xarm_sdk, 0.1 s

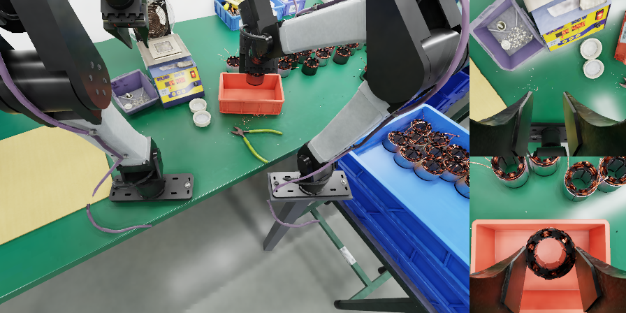R 342 -82 110, 78 -5 -62, -5 -100 1, 54. L 268 215 242, 47 1 -88, 1 -100 0, 34. Camera -253 17 544, 54 -4 -84, -4 -100 2
right.set_servo_cartesian([342.4, -82.1, 110.5, 178.7, -51.3, -1.9])
right.set_gripper_position(529)
left.set_servo_cartesian([268.5, 215.4, 242.0, -180.0, -28.3, 0.8])
left.set_gripper_position(336)

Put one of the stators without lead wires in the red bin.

right.set_servo_cartesian([342.8, -82.4, 78.2, 178.6, -50.8, -1.7])
right.set_gripper_position(136)
left.set_servo_cartesian([268.5, 215.4, 242.1, -180.0, -28.3, 0.8])
left.set_gripper_position(338)
